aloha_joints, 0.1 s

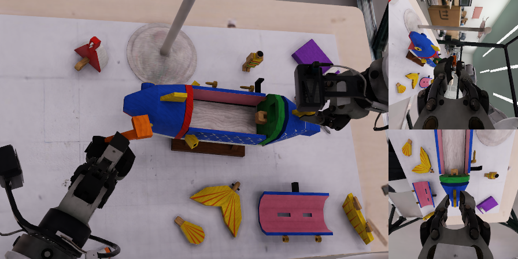R joints -24 -31 5 -96 -37 -40 44, 370 -211 171, 1 37 -93, 99 -10 -3, 24. L joints 86 -28 -22 -117 -23 -30 35, 289 128 271, 84 -53 -11, 11 -3 99, 5. Camera 147 199 852, 26 -28 -92, -8 -96 27
[1.497, -0.497, -0.383, -2.048, -0.398, -0.520, 0.604, 0.04, -0.419, -0.537, 0.087, -1.680, -0.648, -0.705, 0.766, 0.20]

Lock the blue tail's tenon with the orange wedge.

[1.497, -0.497, -0.383, -2.048, -0.398, -0.520, 0.604, 0.00, -0.415, -0.560, 0.076, -1.659, -0.647, -0.698, 0.774, 0.17]
